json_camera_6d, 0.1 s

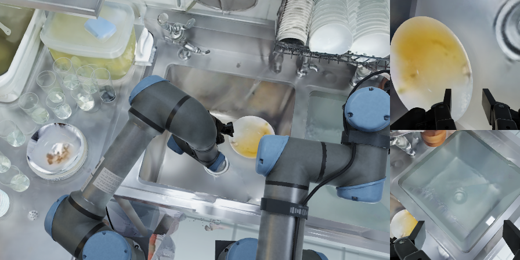R 415 5 919, 41 13 90, 54 77 -36, 88. L 138 25 1668, 51 30 81, -85 32 41, 38. Camera 1632, 0 -42 -91
{"right": {"position": [0.415, 0.005, 0.919], "rotation": [0.737, -0.630, -0.245, 0.536, 0.766, -0.356], "gripper": 0.088}, "left": {"position": [0.138, 0.025, 1.668], "rotation": [0.135, 0.897, -0.421, -0.852, 0.323, 0.413], "gripper": 0.038}}

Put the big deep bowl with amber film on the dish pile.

{"right": {"position": [0.416, 0.005, 0.918], "rotation": [0.737, -0.630, -0.245, 0.536, 0.766, -0.356], "gripper": 0.088}, "left": {"position": [0.144, 0.027, 1.674], "rotation": [0.135, 0.897, -0.421, -0.841, 0.329, 0.430], "gripper": 0.037}}
